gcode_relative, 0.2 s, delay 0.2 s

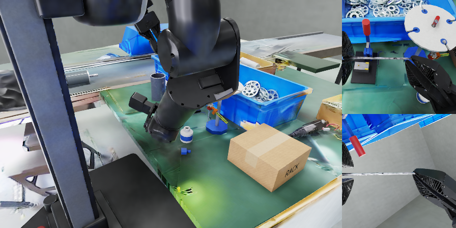R 262 -12 204, 78 57 26, 3 -45 89, 14. L 260 104 267, 38 -36 -85, -87 16 -46, 3. Camera -246 -626 523, 51 70 -50, 81 -59 0

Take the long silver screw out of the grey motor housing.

T1 G91 G1 X0.0 Y0.0 Z0.0 A0.0 B0.0 C0.0 S0.0
T2 G91 G1 X0.0 Y0.0 Z0.0 A0.0 B0.0 C0.0 S22.0
